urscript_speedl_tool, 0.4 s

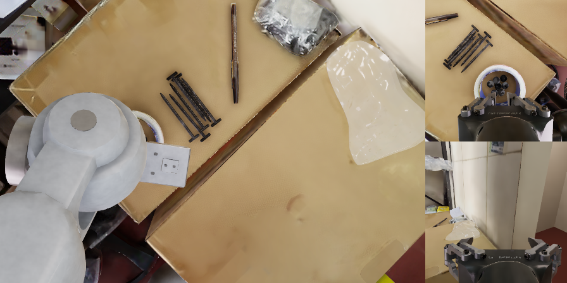R 491 540 -181, -24 28 93, 97 -1 25, 102. L -81 683 -29, 0 100 0, -15 0 -99, 21. Camera 720, 7 100 -4, 100 -7 0

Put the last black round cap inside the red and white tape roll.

speedl(in_tool([0.000, 0.000, 0.000, 0.00, 0.00, 0.00]), a=5) # right
rq_move(0) # right
speedl(in_tool([-0.001, 0.004, -0.220, -0.01, 0.00, 0.00]), a=5) # left
rq_move(200) # left
